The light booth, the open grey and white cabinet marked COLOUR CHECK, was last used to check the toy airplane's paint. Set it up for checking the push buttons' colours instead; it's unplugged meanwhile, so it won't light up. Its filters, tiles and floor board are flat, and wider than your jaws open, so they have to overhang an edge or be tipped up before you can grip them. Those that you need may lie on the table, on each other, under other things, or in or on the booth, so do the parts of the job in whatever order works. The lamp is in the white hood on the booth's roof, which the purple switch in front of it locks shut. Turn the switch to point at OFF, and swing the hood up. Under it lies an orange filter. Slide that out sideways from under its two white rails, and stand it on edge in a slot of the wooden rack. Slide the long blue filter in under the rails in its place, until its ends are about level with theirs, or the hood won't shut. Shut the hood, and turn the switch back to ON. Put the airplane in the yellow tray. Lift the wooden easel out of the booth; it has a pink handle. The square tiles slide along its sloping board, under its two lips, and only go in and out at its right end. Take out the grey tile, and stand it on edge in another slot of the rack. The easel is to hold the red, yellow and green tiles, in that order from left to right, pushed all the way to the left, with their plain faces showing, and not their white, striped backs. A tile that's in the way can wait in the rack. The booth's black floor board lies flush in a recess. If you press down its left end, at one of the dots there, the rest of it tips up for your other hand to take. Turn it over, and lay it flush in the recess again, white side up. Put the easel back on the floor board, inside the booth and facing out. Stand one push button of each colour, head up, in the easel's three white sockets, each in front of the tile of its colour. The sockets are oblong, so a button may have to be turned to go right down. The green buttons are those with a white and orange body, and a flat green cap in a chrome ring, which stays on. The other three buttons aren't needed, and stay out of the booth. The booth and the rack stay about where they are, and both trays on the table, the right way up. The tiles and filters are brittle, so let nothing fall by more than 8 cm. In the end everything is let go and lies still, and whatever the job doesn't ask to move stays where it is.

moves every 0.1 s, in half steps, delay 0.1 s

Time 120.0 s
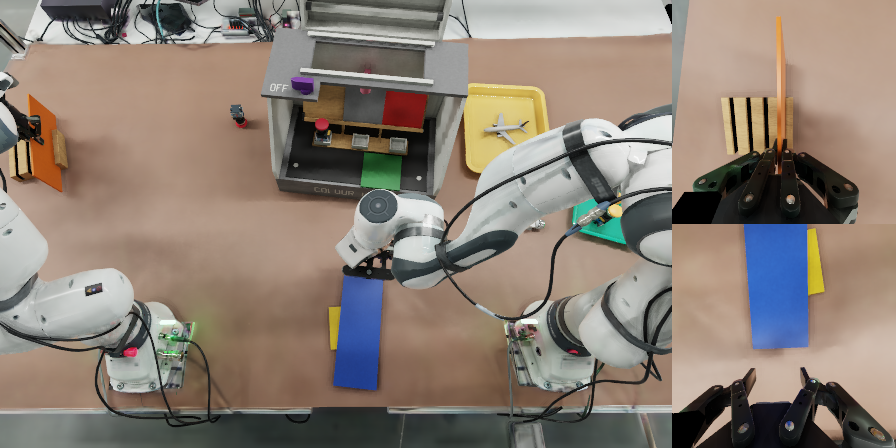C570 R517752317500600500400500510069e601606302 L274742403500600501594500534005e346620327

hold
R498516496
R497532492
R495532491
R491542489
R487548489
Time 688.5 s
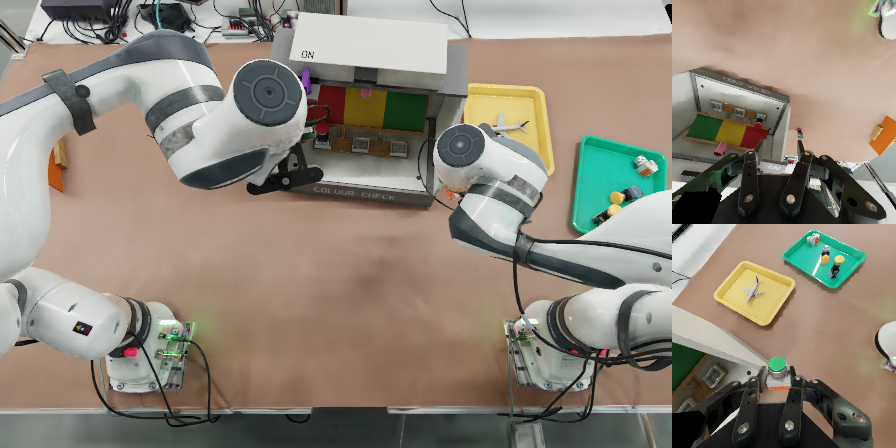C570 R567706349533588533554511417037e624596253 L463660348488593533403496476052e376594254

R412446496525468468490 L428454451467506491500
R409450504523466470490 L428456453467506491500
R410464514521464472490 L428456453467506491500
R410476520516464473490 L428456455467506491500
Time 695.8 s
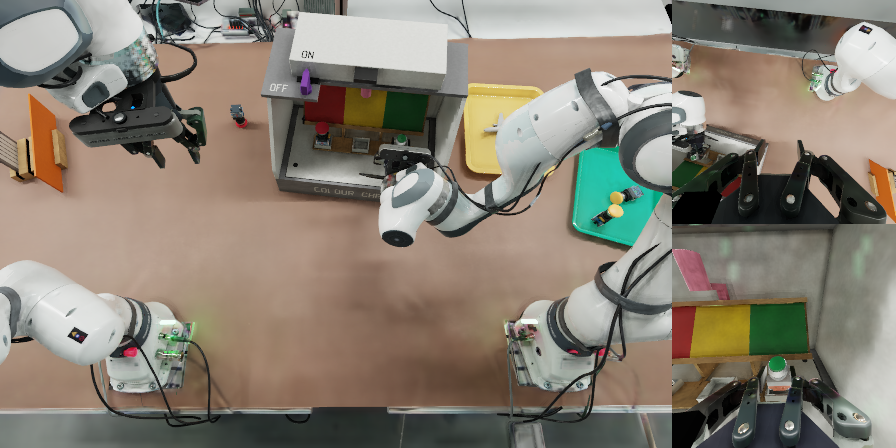C570 R541729396512537592599500488037e614616326 L431643330502598483401499484052e361596249

R502496498
R502496498
R502496498
R502496498
R502496498
R502496496
R501496492
R501496490
R501496486
R503496488
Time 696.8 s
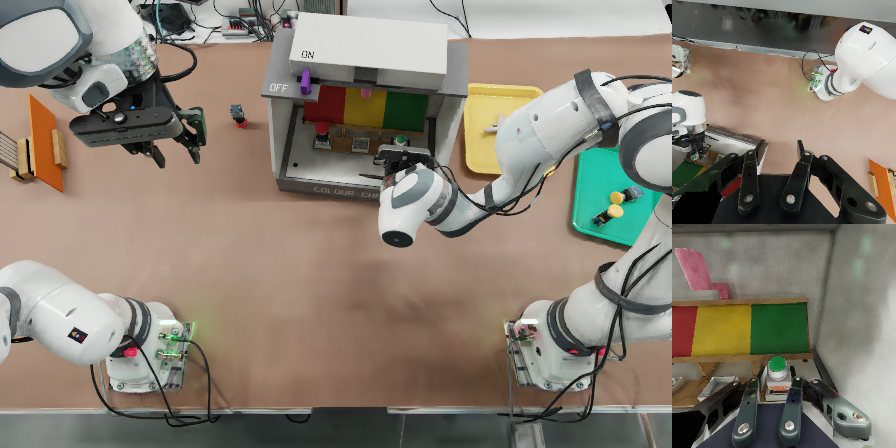C570 R540729395511537592599499488037e614616326 L431643330502598483401499484052e361596249

R503496488
R505498492494502501490
R505500494488502501490
R504502496482502502490
R506498503478502504490
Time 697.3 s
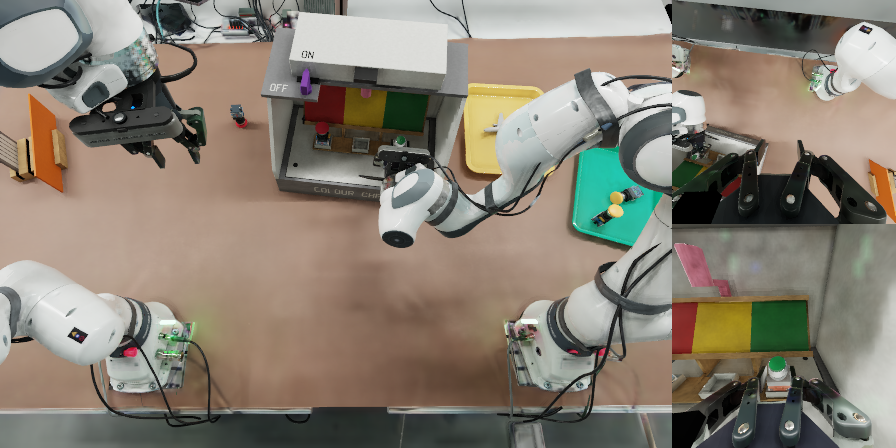C570 R540731395511542590599499489037e615615326 L431643330502598483401499484052e361596249

R506498505478502504490
R505498507476502504490
R506502505480504504490
R505504507480504504490
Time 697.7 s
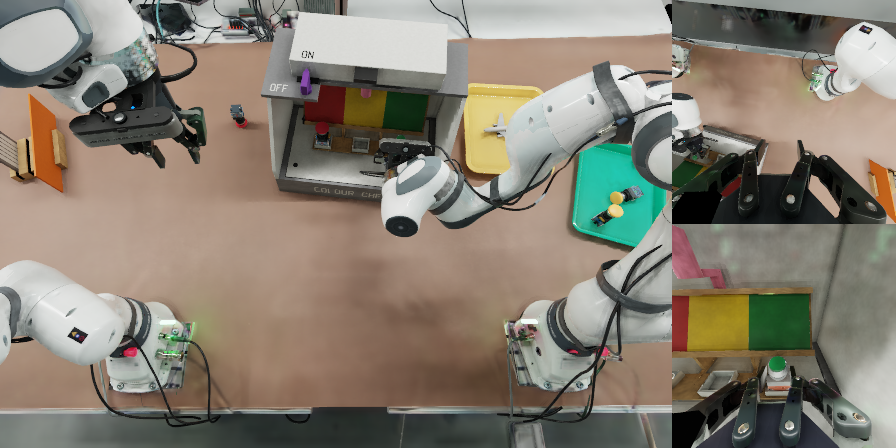C570 R541732396509551585599499490037e618614326 L431643330502598483401499484052e361596249

R506508505486504503490
R504510502490504501490
R504510500494504501490
R504510500494504501490
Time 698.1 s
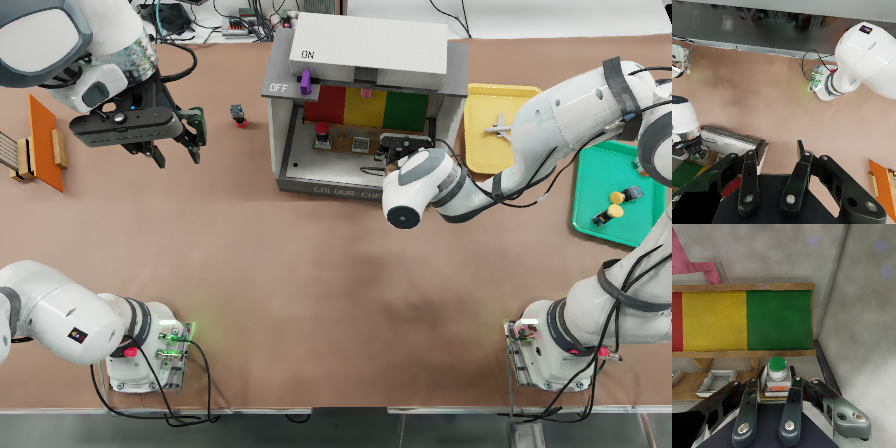C570 R541732397509553584599499490037e619613326 L431643330502598483401499484052e361596249

R504510500494504501490
R504510500494504501490
R504510500494504501490
R504510500494504501490
R504510500494504501490
R504510500496504502490
R504510498
R504510498
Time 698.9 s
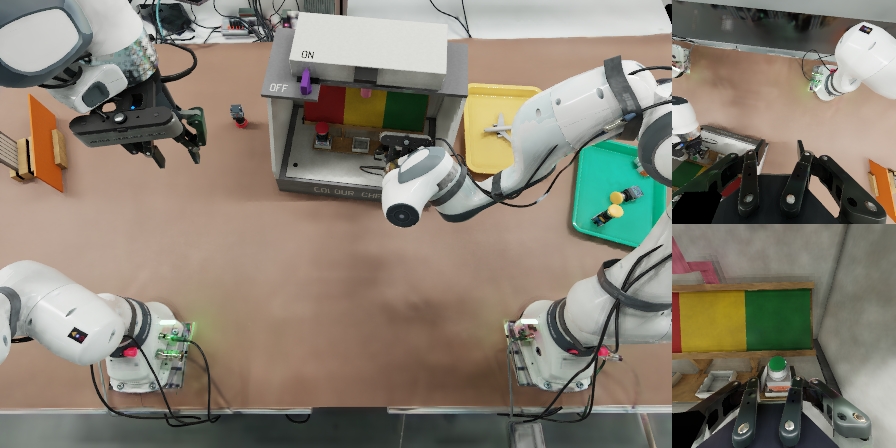C570 R541732397510554583599499489037e619613326 L431643330502598483401499484052e361596249

R504510498
R504510498
R504510498
R504508498
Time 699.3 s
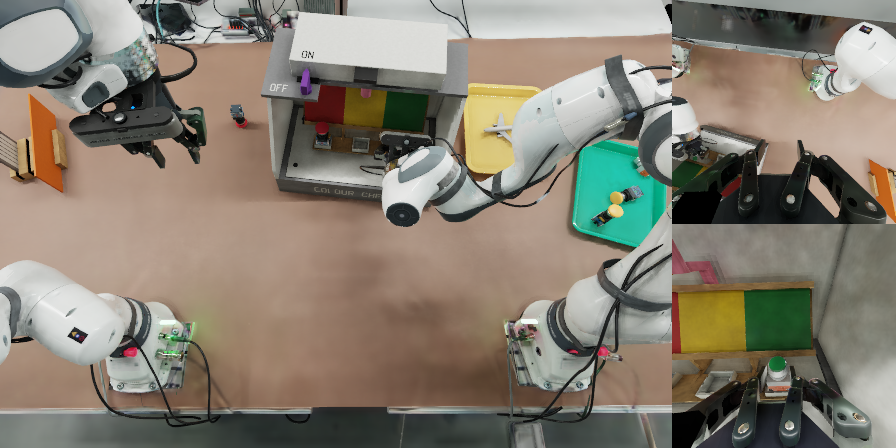C570 R541732397510555583599500488037e620614326 L431643330502598483401499484052e361596249

R504508498
R504508498
R504508498498502500519
R504508498498502500519
R504508498498500500519
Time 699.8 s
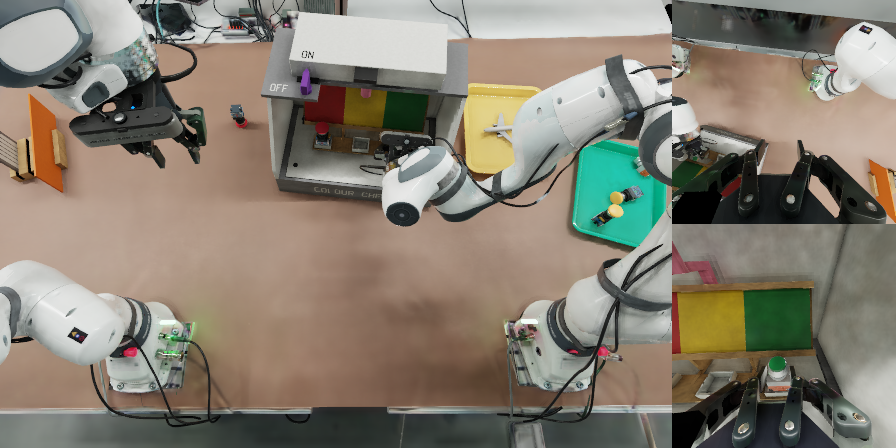C570 R541733397510555583599500488044e620614327 L431643330502598483401499484052e361596249

R502506500500500498512
R496494502
R492484503506498499500
R492484503
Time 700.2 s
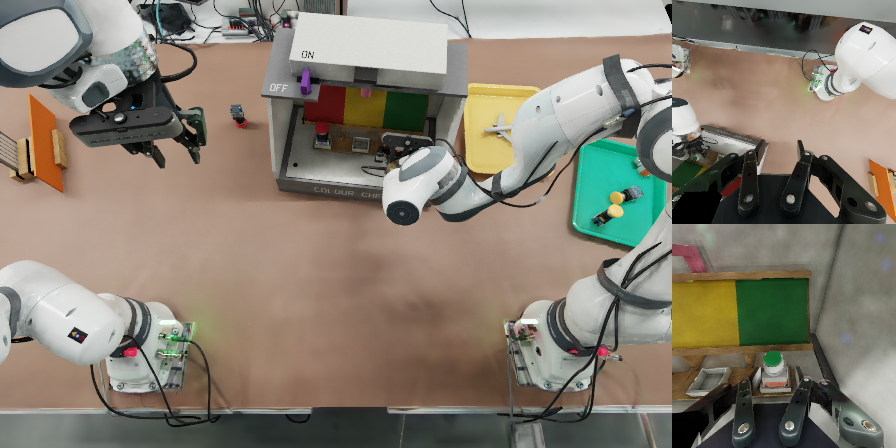C570 R542735396511557581599499487056e620615328 L431643330502598483401499484052e361596249

R492484503
R494484501
R496486502
R498490502
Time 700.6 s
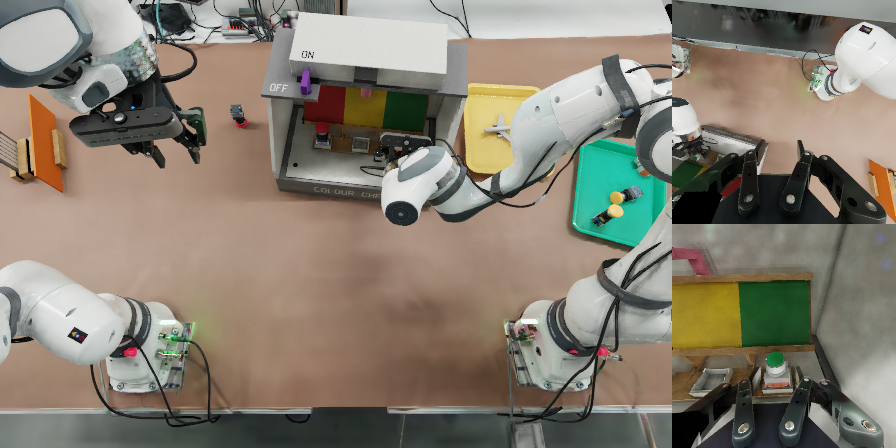C570 R541735396511556582599499487056e620615328 L431643330502598483401499484052e361596249

R498476480
R496460455
R496446433
R505436416
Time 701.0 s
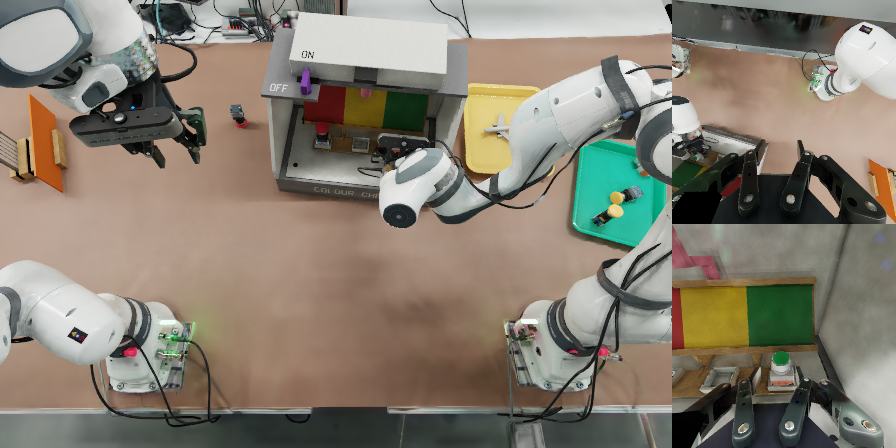C570 R538732393510556582599500488056e619613325 L431643330502598483401499484052e361596249

R523424420503504492500
R538416429503506488500
R553408445504510482500
R560406455504512480500
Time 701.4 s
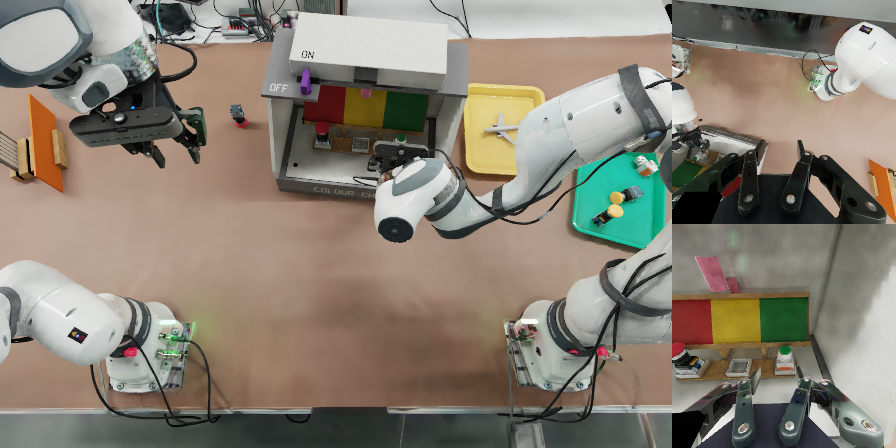C570 R538719381514556582599495486056e619605312 L431643330502598483401499484052e361596249

R562406459506512478500
R562408461506512478500
R562410461506512478500e476450301
R562410463506512478500
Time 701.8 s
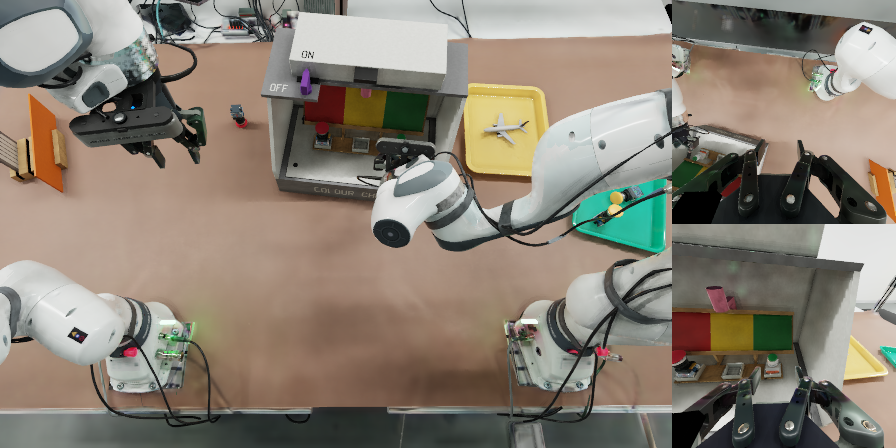C570 R543709376524555580597486480056e618598297 L431643330502598483401499484052e361596249

R561404465510514481500
R561396467512514483500e476494273
R565404468509516485500e486506294
R573410470509516485500
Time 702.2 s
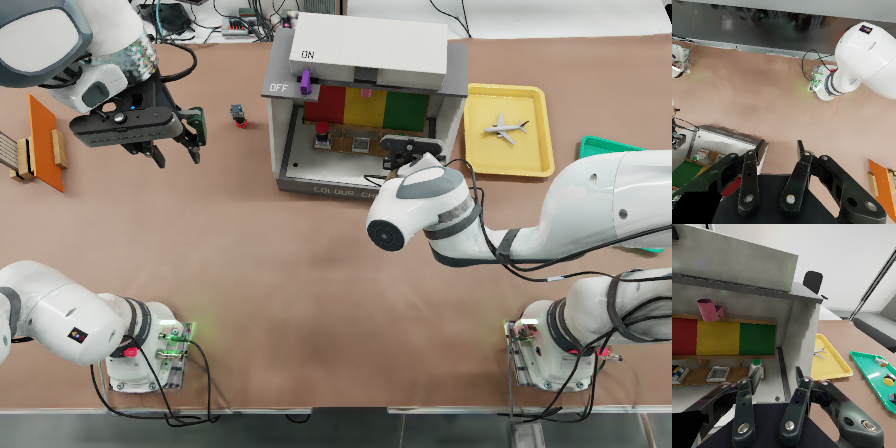C570 R550696370535551578593477473056e616595274 L431643330502598483401499484052e361596249

R581420473509518485500
R585428473507518487500
R591436474505522488500
R595442474503524490500
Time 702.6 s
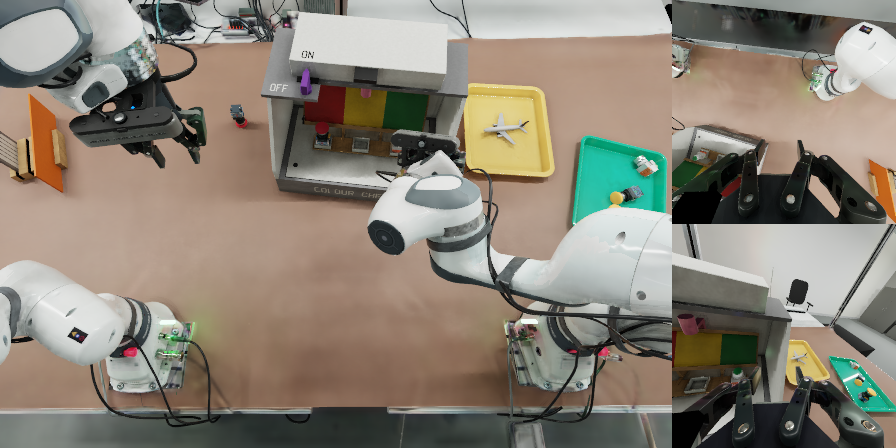C570 R561683365548544576588470463056e616597255 L431643330502598483401499484052e361596249

R601452475503526494500
R604460477502526496500
R610468480500526498500
R612474480500526500500
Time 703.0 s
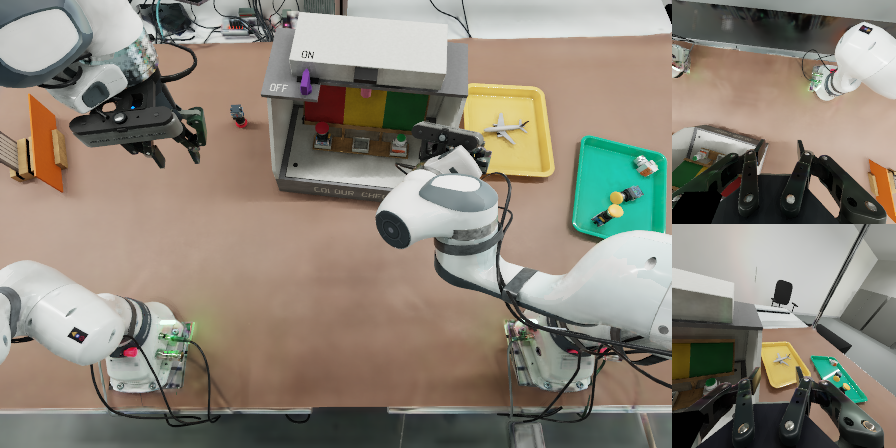C570 R572678363557542570582468453056e619598247 L431643330502598483401499484052e361596249

R614480482500526504500
R614486484499526506500
R614492486499526508500
R616496488499526510500
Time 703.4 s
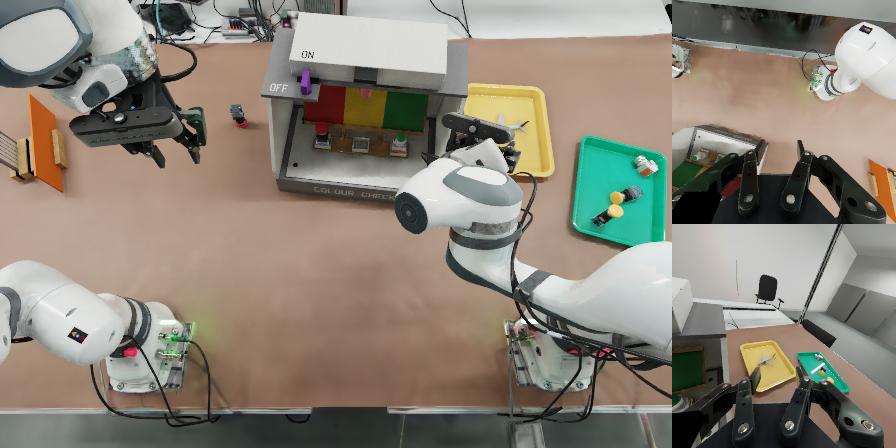C570 R587675361565544562576469442056e622600242 L431643330502598483401499484052e361596249

R614500488499526512500
R614504488497524514500
R611508490497524516500
R609510490496522518500
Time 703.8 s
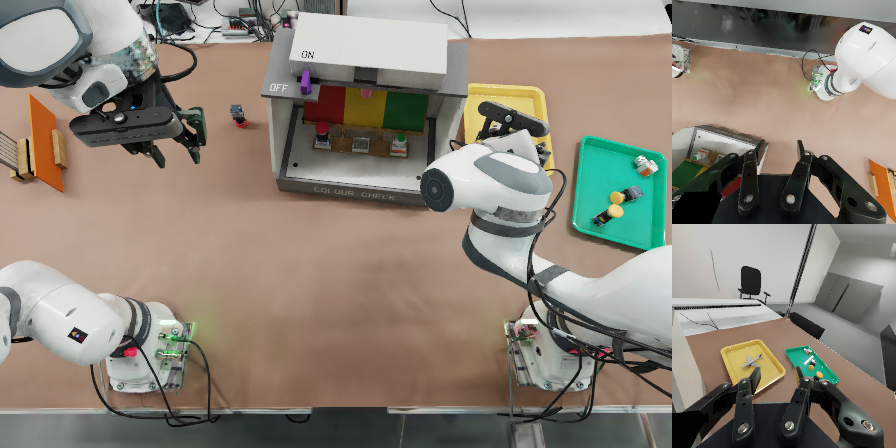C570 R603675361571547552568472432056e625601237 L431643330502598483401499484052e361596249

R605514493498522520505
R603518495498520522505
R603520495498520522505
R603522497498520522500
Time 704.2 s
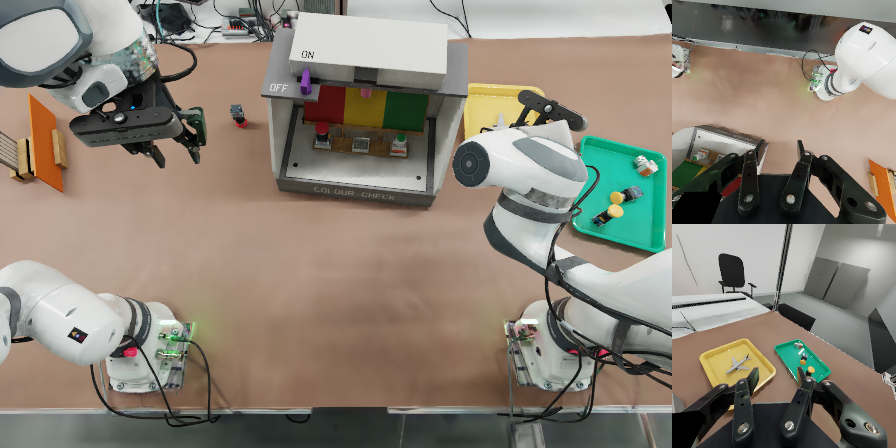C570 R620676361573554541560477424061e628603234 L431643330502598483401499484052e361596249

R603524497498520522500
R602526499498520524500
R602528501498520524500
R600530501498518524500
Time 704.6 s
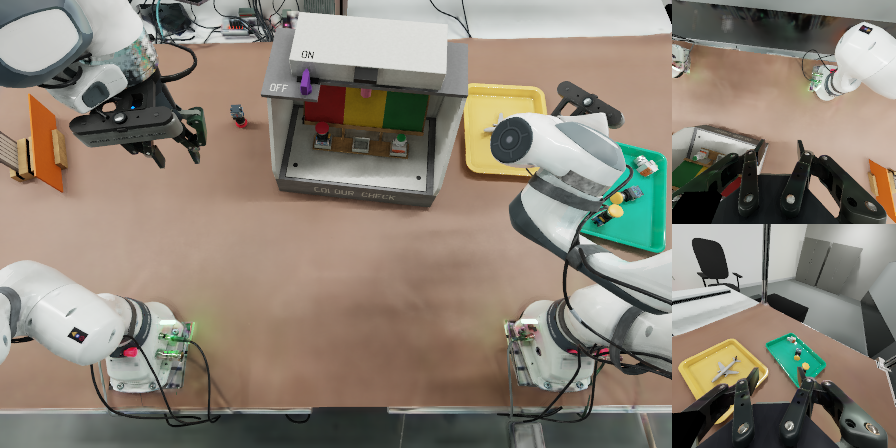C570 R635679361572562532554481418061e629603233 L431643330502598483401499484052e361596249

R598532501500518524500
R599534499500518522500
R597538499500518522500
R596540501500516520500e496498504
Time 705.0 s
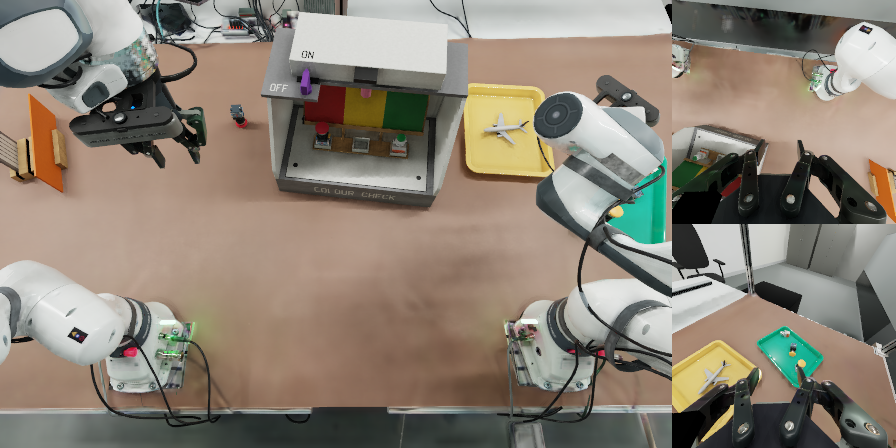C570 R648684362567570524546485413061e628603233 L431643330502598483401499484052e361596249

R596542503502514518500
R596546505502514518500
R592554506501514516500
R590560508501514516500
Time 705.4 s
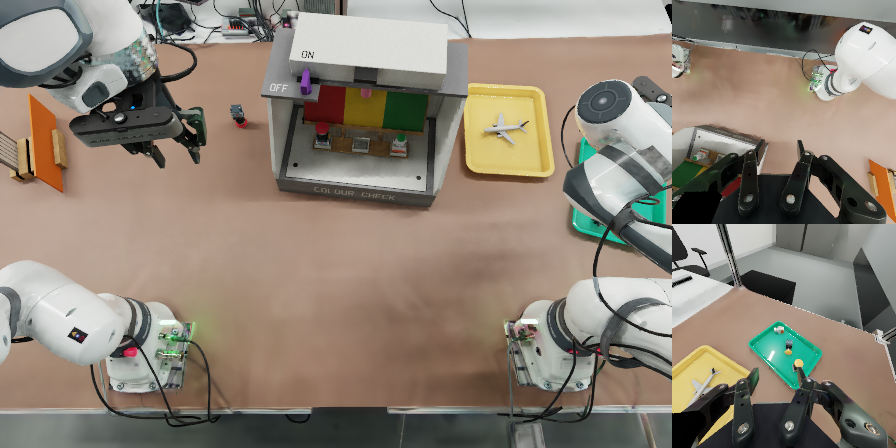C570 R662689361563576519540490409061e628602235 L431643330502598483401499484052e361596249

R585568512501512514500
R583574513499512514500
R581580513499512514500
R579582513499512514500
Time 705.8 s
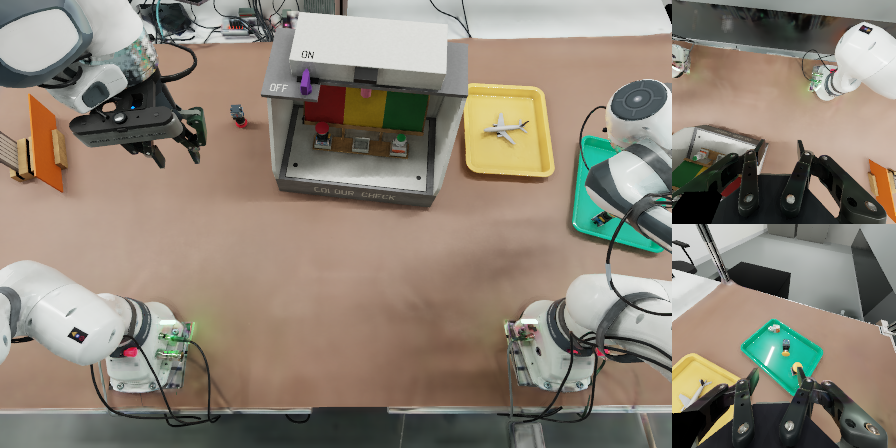C570 R672697362559579516536492407061e627600241 L431643330502598483401499484052e361596249

R575586513501512512500
R573588513503512512500
R567592512503514510500
R565596512503514510500
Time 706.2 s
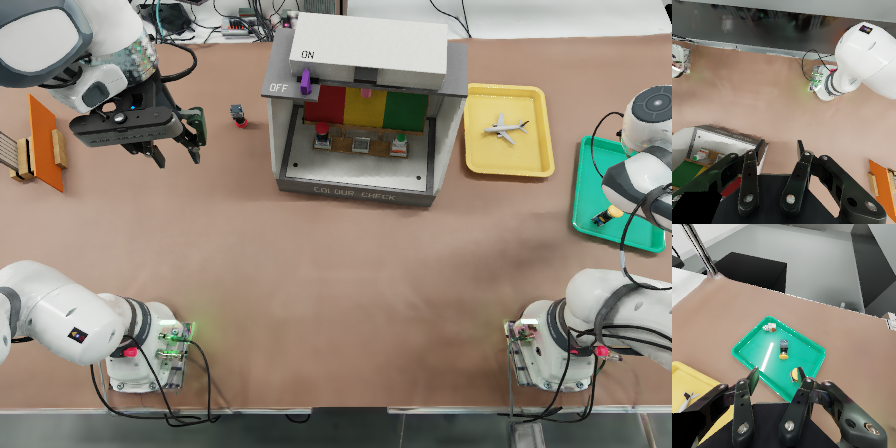C570 R682707363556582514533494406061e628596252 L431643330502598483401499484052e361596249

R561598513503512510500
R561598517505512510500
R561598519505512510500
R561598519505512510500
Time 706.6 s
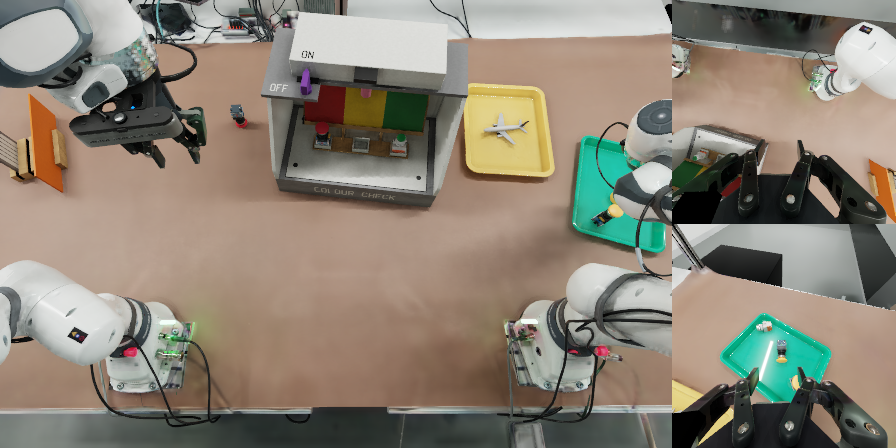C570 R691719363554583513529496404061e632593266 L431643330502598483401499484052e361596249

R559600519503510510500
R557598519503510510500
R543578518503508510500
R537572517503508508500
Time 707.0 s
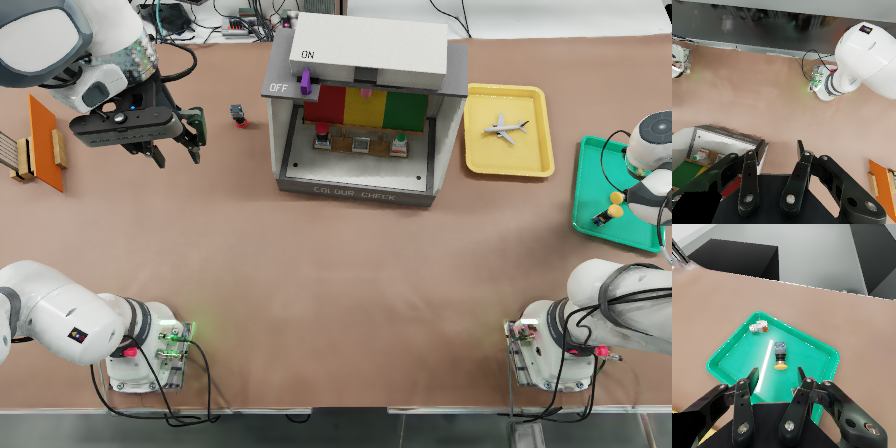C570 R699732365552585511526497403061e639593282 L431643330502598483401499484052e361596249

R531564515503506506500
R529558513505506507500
R525554508503504506500
R522548506503504506500
